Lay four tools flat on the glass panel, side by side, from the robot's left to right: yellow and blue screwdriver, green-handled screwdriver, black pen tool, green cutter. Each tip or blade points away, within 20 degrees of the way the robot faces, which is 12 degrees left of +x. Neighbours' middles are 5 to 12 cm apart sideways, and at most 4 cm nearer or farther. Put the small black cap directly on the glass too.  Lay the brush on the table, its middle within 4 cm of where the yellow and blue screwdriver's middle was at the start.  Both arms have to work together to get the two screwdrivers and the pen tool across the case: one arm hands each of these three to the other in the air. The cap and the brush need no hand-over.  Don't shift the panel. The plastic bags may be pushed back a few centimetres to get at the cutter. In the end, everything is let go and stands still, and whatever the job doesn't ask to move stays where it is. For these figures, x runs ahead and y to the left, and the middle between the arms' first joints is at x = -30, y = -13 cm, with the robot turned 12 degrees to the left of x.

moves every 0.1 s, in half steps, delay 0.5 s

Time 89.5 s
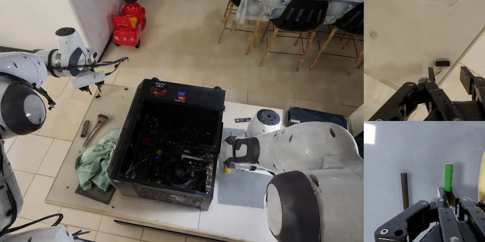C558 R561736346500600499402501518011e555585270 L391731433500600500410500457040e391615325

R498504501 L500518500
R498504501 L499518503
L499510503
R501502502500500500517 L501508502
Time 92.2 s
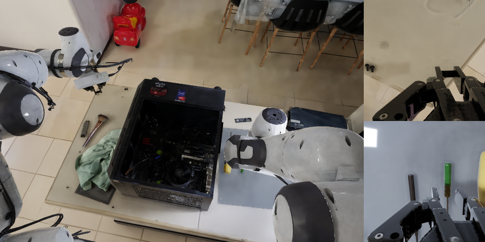C558 R563729344500600499403500523028e556582263 L397726430500600500409500459021e393610322

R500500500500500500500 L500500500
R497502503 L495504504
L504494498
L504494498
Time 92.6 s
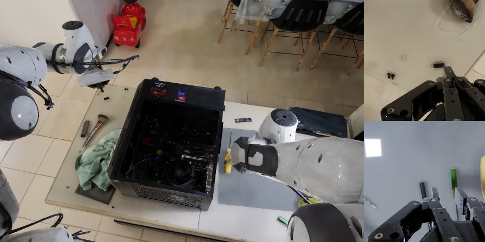C558 R566724339500600499406500534028e558578256 L405717425500600500408500461000e396602316

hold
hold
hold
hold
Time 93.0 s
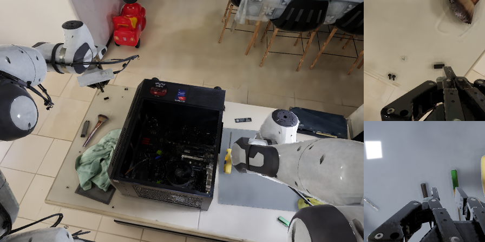C558 R566724338500600499406500535028e558578255 L405717424500600500408500462000e396602316

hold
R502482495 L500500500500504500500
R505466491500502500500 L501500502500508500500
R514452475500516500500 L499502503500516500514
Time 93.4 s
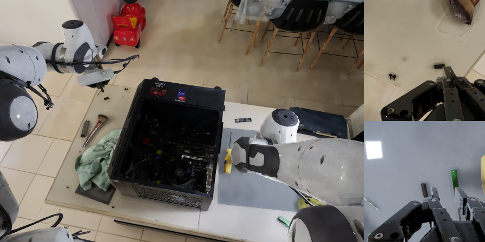C558 R566724338500600499406500535028e558578254 L405717424500600499408500462000e396601316

R522456463498526501500 L495504504500526500500
R526474457498532501500 L495506504500530500506
R524488462498536501500 L496504506500530500500
R522496463499538498505 L498502505500530500500
R521494466499538498505 L496502506500530500500
R522492463498538501505 L495504504500530500507
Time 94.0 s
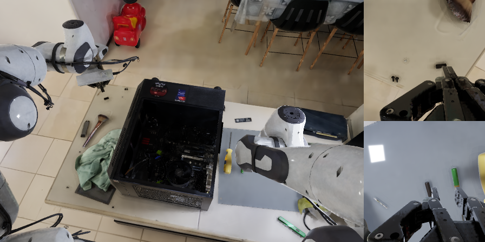C558 R568717336499600499410500543028e559576247 L406717425500600500405500470007e396602316

R522494463498538501500 L496504506500530500507
R522494465498538501500 L498504505498530501509
R522492463497538499500 L495504504498530501500
R522492463497538499500 L495504504500530500507
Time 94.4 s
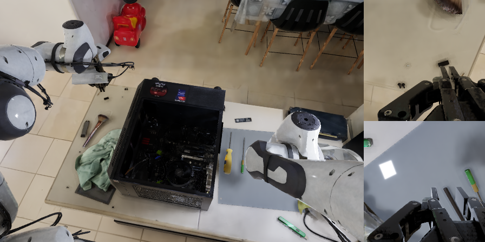C558 R573714328499600498425500566031e561574239 L405717426500600500400500492008e394603316

R522492463499538498500 L495504504500530500500
R520494464499538498505 L496504506500532500508
R522494463497536499505 L498504505500532500500
R522494465497536499505 L498504505500530500507
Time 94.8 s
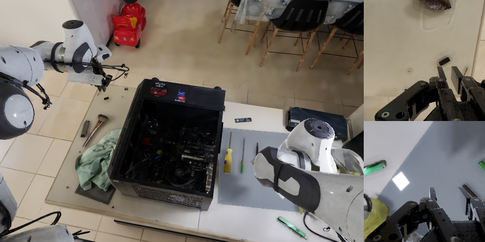C558 R578712320497600497447501585035e562574231 L405718427500600500401500514018e393604317

R522492465497538499500 L495502504500530500500
R522492463497538499500 L496504506498530501507
R522492463497538499500 L495504504498530501500
R522494463497538499500 L498504505500530500507
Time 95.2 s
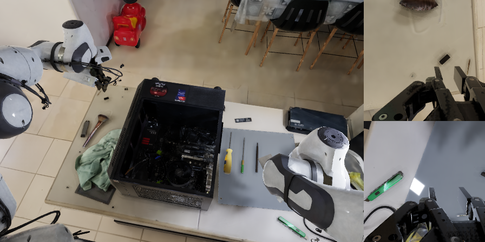C558 R583711313497600496473503596038e562574224 L404719428500600500407500536026e391605318

R522494463497538499500 L498502505500530500500
R522492463497538497505 L496504506500530500507
R522492465497536497505 L496504506500530500500
R521494466497534497505 L495504504500530500507
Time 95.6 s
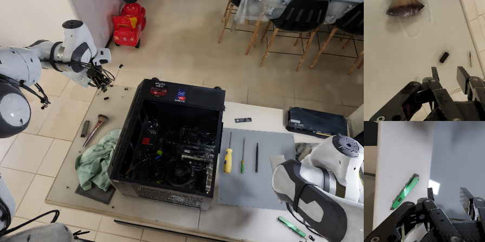C558 R588709306496600495502505600041e560574218 L404719428500600500417500556033e390607319

R518496469497530499500 L494502502500526500500
R513496478499524498500 L497502503498518501500
R510496483499518498500 L499502503498514501500
R509498485499516498500 L499502503500512500500
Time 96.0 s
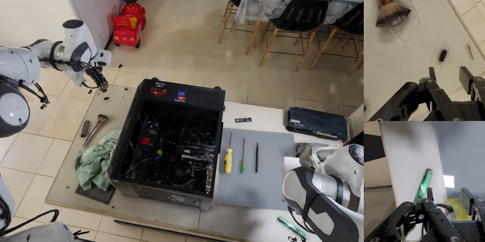C558 R592708298495600494531507595044e557575212 L403720430500600500432499573041e388608319

R509498485497514499500 L498502501500512500500
R507498486499514498500 L498502501500510500500
R507498486499514498500 L498502501500510500500
R505498491500506500500 L498502501500506500500
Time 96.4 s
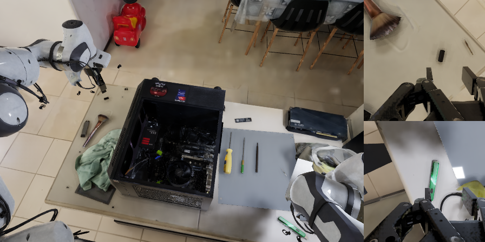C558 R596706293494600494550508586047e554576208 L403720430500600500444500583045e387609320

R504500494500506500500 L498502501500504500500
R504498494500508500500 L499502503500506500500
R504500494
hold
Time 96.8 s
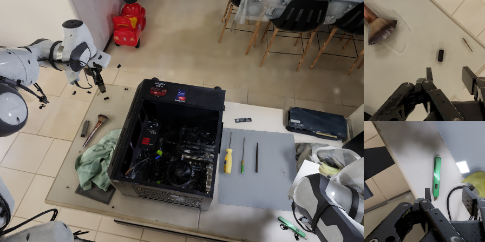C558 R598706290494600493559509580047e552576207 L403721430500600500451500587045e387610320

hold
hold
hold
hold
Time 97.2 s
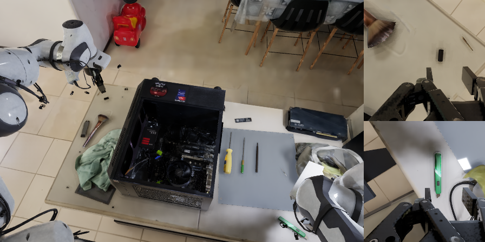C558 R599706289494600493563509577047e551576206 L403721431500600500454500589045e387610320

hold
hold
hold
R498510501 L500506500
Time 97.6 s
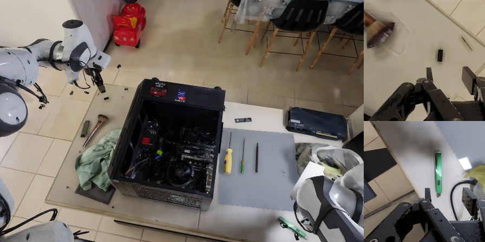C558 R599706288494600493563509577047e551576206 L403721431500600500454500589045e386610320

R496518500 L500510500
R494540500499498498489 L498526501500504500493
R492552501499496498489 L499536503500506500493
R492560501498496501483 L499546503500504500486
R492558501500496500491 L497544503500504500491
R495556504500498500491 L499542503501504502489
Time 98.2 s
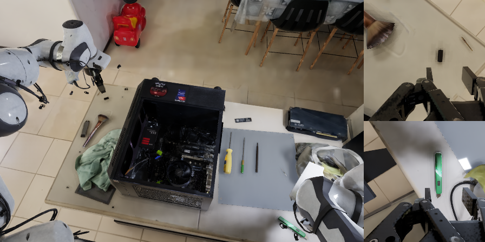C558 R598707288494600494563509577047e551576207 L403722431500600500455500589045e386611321

R494558502 L500542504
R499558503 L500538504
R499552503 L499530503
R501534502 L497518503
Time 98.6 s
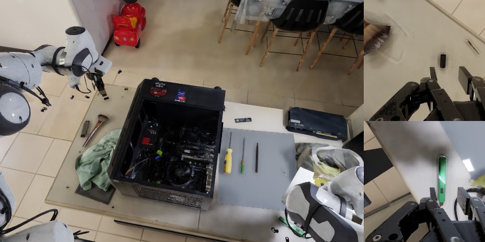C558 R597717288495600493561509579031e556574215 L402729430500600499458501591033e385614323

R502526504 L499510503
R502524504 L501508502
R501528502 L501508502
R501522502 L501508502
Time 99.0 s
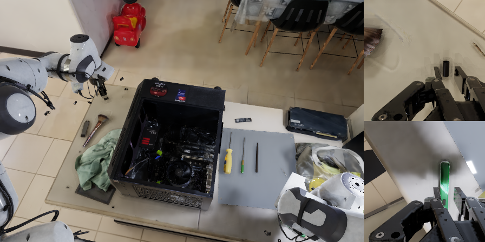C558 R596729288495600493561509579025e562574229 L402738431500600499459501591025e385619325

R502512504 L499504503
R501512502 L498502501
R501516502 L498502501
R501518502 L500504500
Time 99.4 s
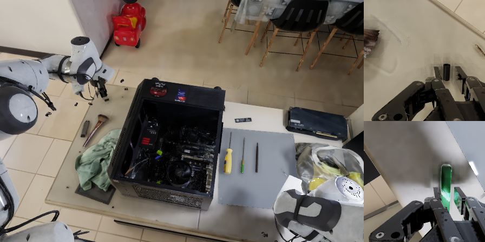C558 R596735288495600493561509579025e565574237 L402740431500600499459501591025e385620326

R502510504
R502506504
R501504502
R501504502 L498502501500500500475
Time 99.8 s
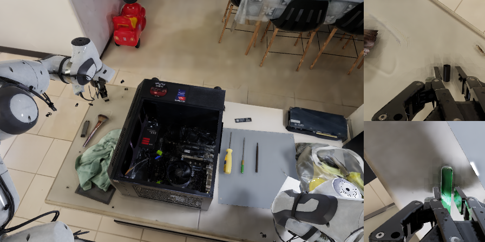C558 R596738288495600493561509579025e567575242 L402741431500600499459500591025e385621326

L500500500500502500475
R499502503500498500474 L500500500500502500478
R499502503500498500474 L500500500500500500489
R498502501500500500478 L500500500500500500491
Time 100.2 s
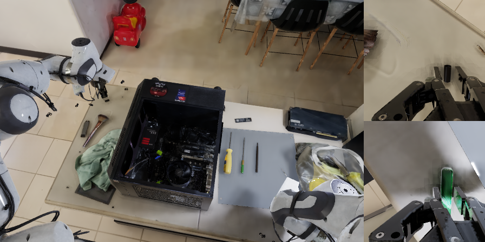C558 R596740288495600493561509579025e568576245 L402741431500600499459500591025e385621326

R500502500500500500485 L500500500500500500491
R500502500500500500486 L500500500500500500491
R500502500500500500486
hold
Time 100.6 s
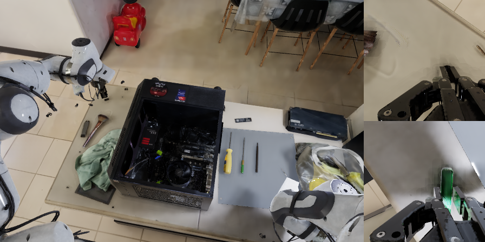C558 R596740288495600493560509579018e569576245 L402741431500600500459500591009e385621326

hold
R500482500 L504482498
R500464500 L505462496
R499418503 L523426482
R498390501 L539406469499498498491
R499380513500490500490 L555404456500494500491
R499390529500480500490 L560414450500494500491
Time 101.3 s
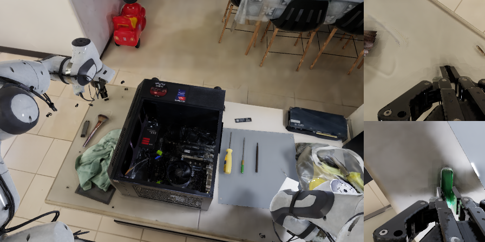C558 R596740288495600493560509579014e568576243 L402741431500600500459500591009e386620326

R498402548500472500490 L566422449499494498491
R496404558501468502490 L562418451
R494404561501468502490 L560414452498496501491
R496404560501470502490 L562416451498494501491
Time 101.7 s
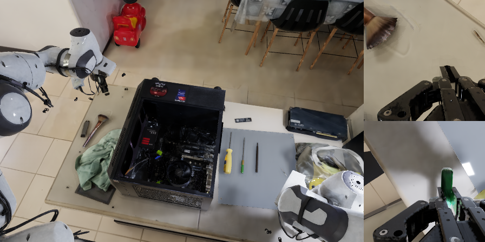C558 R596723290495600494559508580014e561574225 L408725428500600500458500591009e388610321

R496410564501468502490 L565418452500494500491
R494418569503468501490 L560418452500494500491
R496446560500474500490 L552434457
R499470546500478500490 L546448464498496501491
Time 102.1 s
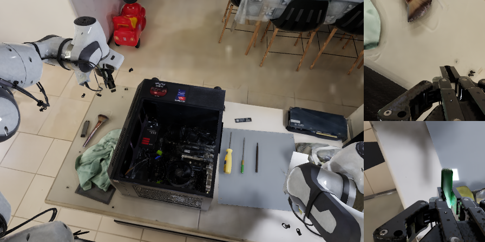C558 R595703301496600494540507591014e555575212 L422707418500600500455500589009e393597311

R502480536500478500490 L541460468
R499478541502474499490 L542464466500496500491
R498478548500470500490 L546466464500494500491
R500488552500468500490 L546478464
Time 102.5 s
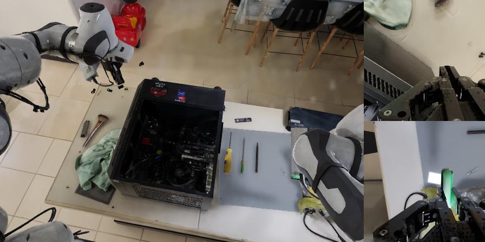C558 R593685315497600495518506598014e557575213 L435690409500600501451500587009e399588300

R502494553501468502490 L543484467498496501491
R501502551503468501490 L541488468498494501491
R502506553502470499490 L545490467500494500491
R501518549502470499490 L544496465500494500491
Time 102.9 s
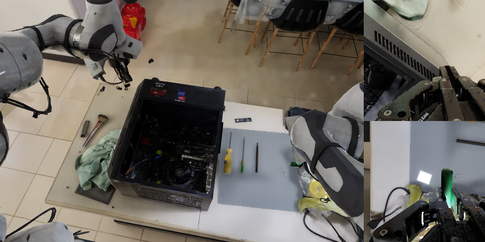C558 R592681324498600495499505600014e559574220 L444681403500600500449500586009e403583294

R501524545500468500490 L544500465
R501536534500468500490 L545502467500496500491
R503540529502468499490 L546504469500494500491
R504546520503468501490 L545506467501494502491
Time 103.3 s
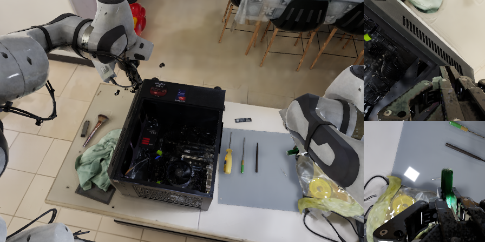C558 R592681336499600495474504597014e561574230 L454677396500600500446500584009e407581289

R505550511503468501490 L547506466501494502491
R504552505502468499490 L545506467
R502552504502468499490 L544506469500496500491
R504550500502468499490 L546506469500494500491
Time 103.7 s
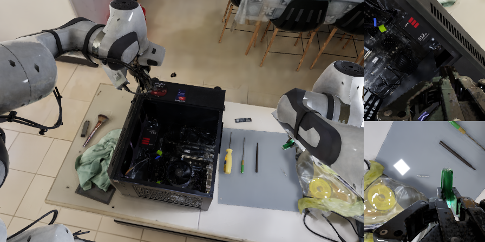C558 R591688345500600495451504587014e562575241 L464676389501600500443501582009e409580286

R506550500502468499490 L546506469500494500491
R506552498502468499490 L545506467501494502491
R504552498502468499490 L543506467
R504552498502468499490 L546506469501496502491
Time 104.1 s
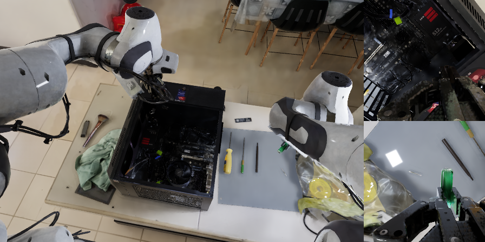C558 R591699347501600496431503573014e563576248 L474677382500600500440500580009e412579284

R504550498502470499490 L544506469500494500491
R504528500500484500490 L526504483
R503524501500486500490 L521504487
R503520501500482500490 L521504487501498502491
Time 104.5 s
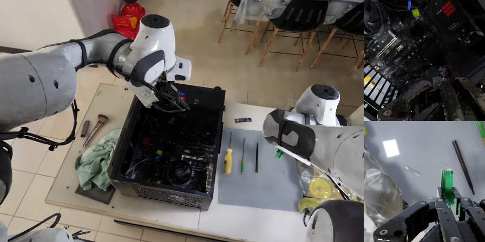C558 R591711347502600497416503553014e563578254 L483678376500600500437501577009e414579283

R504528498502482499490 L529504482501496502491
R506522500502488499490 L521502487
R504512498502490499490 L512502493
R503510501500490500490 L509504494
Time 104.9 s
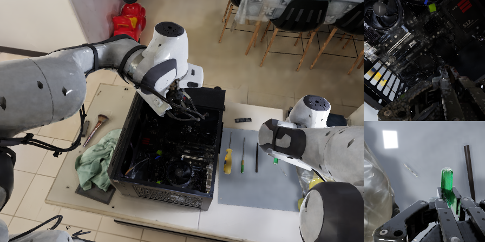C558 R591720347503600498407503537014e564581261 L491679370501600499434501576009e416579283

R504512500500492500490 L514504492
R504512500500492500490 L512502493502498499491
R504508500502492499490 L512502493
R503508501502492499490 L510502492
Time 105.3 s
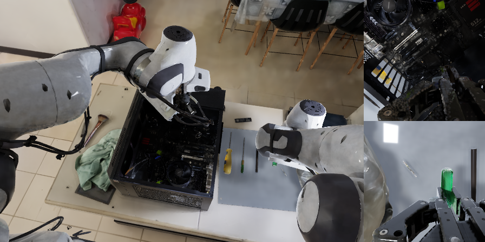C558 R591726347503600499404503527014e565582264 L496679367500600500433500574009e416579283

R504504498 L508502493
R504500498
R504496500
R504494498
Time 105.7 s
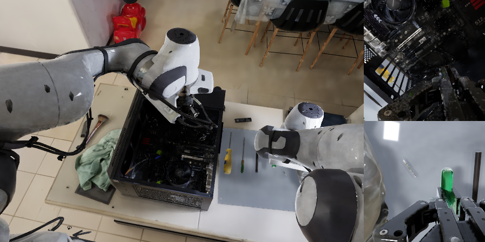C558 R591729347503600499402503520014e565584266 L498680366501600500433500574009e417579283

R504494500
R504494498
R502496499
hold
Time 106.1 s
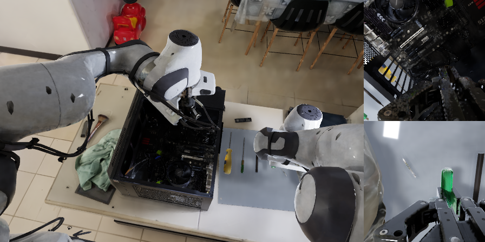C558 R591730347503600499402503518014e565584267 L499680365501600500432500574009e417579283

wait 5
R500510500
R500520500
R503536501
R503544503
R502534504
R500520504
R500508504500500500517
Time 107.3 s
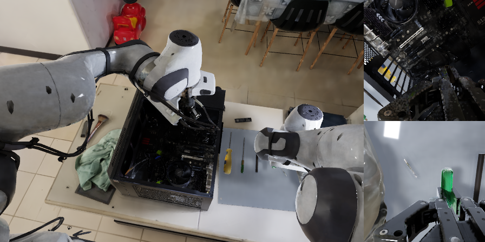C558 R591730347503600499402504517014e566584267 L499680365501600500432500574009e417580283

R500504504500500500517
R500504504500500500517
R500504504500500500509 L500502500
R501504502
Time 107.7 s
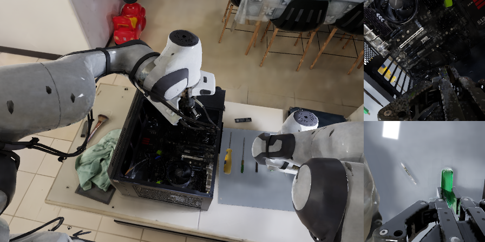C558 R591737346504600499402504517014e567587271 L499680365501600500432500574009e417580283

R501504502
R501492502
R501482502
R502454499
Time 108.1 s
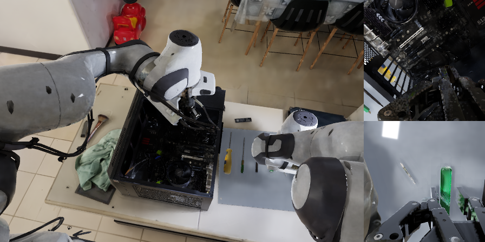C558 R591738346504600499402504517031e567587272 L499680365501600500432500574009e417580283

R504432498
R505424496
R507430495498500501506 L503498497500498500491
R509434496498500501506 L508498493
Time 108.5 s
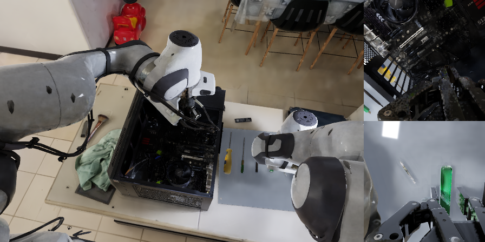C558 R591737347504600499402504517031e567587271 L499680365501600500432500574009e417580283

R513430499 L513498490
R510450498 L510500492
R510452498 L515500490498498501491
R513446499 L521500483498496501491
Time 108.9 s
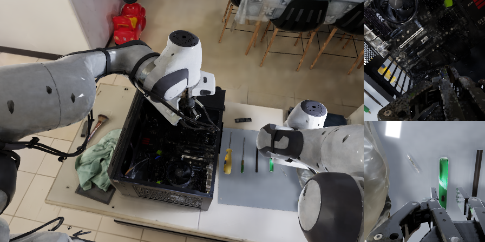C558 R592724347503600499402504518032e565582263 L499680365501600500432500573009e417580283

R515424500 L530500477
R511444495 L520500485501498502491
R510454498501500502507 L518500486
R513448501501500502507 L524500484500496500491
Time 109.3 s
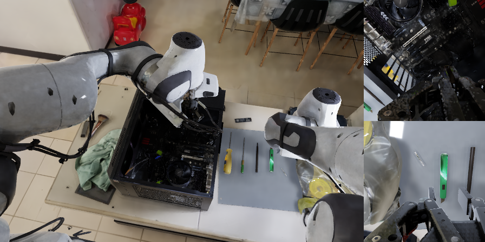C558 R594712348503600499402503518037e564578255 L501680363501600500432500573009e418580283

R515426500499498503505 L531500476
R507446497 L522500485
R508456499 L519502488498496501491
R513448501 L522502485
